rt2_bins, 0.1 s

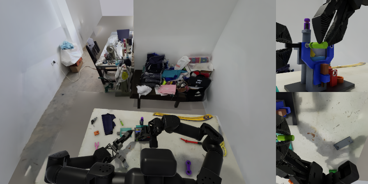R 330 92 141, -5 50 -87, -10 86 50, 12. L 384 147 130, 77 -64 3, 1 -4 -100, 10. Camera -62 75 1182, 63 3 -77, 7 -100 1

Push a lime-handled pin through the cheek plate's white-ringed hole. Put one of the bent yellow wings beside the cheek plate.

0 130 128 128 128 128 128 255 128 128 128 128 128 128 255
